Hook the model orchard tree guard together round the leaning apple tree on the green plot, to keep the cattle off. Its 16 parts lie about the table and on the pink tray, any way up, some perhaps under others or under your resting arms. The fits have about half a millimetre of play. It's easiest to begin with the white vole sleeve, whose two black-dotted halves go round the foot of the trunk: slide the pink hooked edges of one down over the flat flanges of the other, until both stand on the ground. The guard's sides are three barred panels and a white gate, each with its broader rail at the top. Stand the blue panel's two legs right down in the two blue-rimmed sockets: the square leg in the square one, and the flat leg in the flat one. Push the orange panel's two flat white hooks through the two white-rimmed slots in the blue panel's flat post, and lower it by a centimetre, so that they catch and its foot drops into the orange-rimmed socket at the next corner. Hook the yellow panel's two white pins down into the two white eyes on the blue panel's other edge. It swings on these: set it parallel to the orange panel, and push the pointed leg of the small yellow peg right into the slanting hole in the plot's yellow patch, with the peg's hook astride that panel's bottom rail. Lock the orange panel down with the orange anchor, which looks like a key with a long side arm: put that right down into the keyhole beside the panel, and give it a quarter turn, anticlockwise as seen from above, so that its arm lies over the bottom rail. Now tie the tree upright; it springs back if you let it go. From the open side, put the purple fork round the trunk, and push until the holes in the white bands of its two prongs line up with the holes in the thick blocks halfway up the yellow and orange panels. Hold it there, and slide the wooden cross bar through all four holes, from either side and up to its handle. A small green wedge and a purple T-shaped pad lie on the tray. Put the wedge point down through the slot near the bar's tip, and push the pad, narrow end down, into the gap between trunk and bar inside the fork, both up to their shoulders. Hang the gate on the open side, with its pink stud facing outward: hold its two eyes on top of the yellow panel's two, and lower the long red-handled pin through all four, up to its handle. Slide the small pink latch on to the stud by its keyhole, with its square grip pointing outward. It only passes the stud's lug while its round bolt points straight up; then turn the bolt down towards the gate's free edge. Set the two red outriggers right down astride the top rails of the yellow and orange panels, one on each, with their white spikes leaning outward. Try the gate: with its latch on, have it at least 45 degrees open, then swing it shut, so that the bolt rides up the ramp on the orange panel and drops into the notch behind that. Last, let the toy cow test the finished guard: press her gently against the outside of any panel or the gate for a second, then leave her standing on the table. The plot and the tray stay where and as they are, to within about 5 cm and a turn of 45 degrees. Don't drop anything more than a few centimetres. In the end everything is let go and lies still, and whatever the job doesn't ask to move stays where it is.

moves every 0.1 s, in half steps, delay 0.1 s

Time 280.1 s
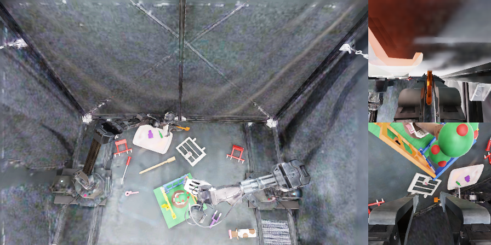C563 R522744296477591535590534472030 L510808390587549496504501600007

L500502500500500500494
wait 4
R497494507495504513500 L500476500
R494492516491508529500 L498450501
R496490522490510534500 L499424496503502498494
R496492525489512533500 L499398498509502491494
R496494525490510527500 L499398496510504490494
R494494526489512530500 L493408490516508481494
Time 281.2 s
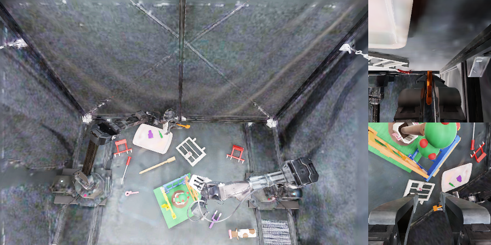C563 R522742298461587531580549465030 L510798390588548496505500600007

R493494527487512534500 L487414489523510474494
R491494529485514538500 L482420496528506470494
R489492533484512539500 L476426505529500469494
R487492534484512539500 L478428511529496469494
R486492532484512539500 L484428509529496469494
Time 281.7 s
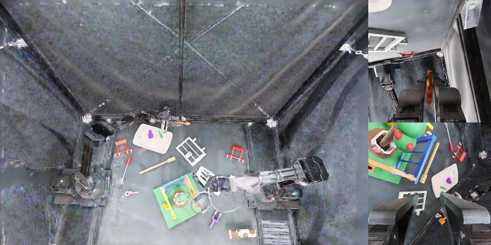C563 R520740303440576526561564453030 L509783388595531497510479597007

R484492533484512539515 L489420508529496469494
R483492534484510539515 L493414505529498469494
R482490537484510539508 L496410505531498471494
R482490540484510539500 L496406505531498471494
R481490543484510539500 L498402501529498469494
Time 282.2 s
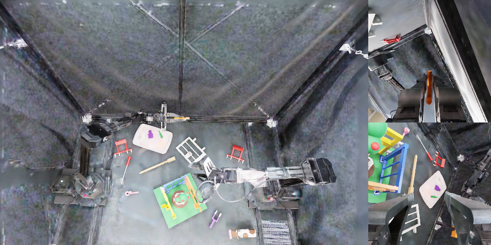C563 R517736310420555523533573440044 L510766390600507503501452588007

R481488546484508539500 L499402498529498469494
R486494532490506524500 L498426497521498478494
R488492538490506524500 L500422493521498478494
R486490539487506529500 L503410488526500474494
R489494540489506525500 L503420488521500478494
